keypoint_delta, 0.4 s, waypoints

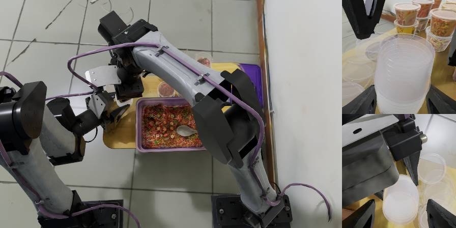R -133 636 271, -37 92 -10, -30 -1 95, 53. L -145 699 263, 72 27 64, 66 -2 -75, 50. Camera 727, 2 95 30, 100 -2 0

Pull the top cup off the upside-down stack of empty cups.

R501514502501499500504502492 L500501500497499503503498496
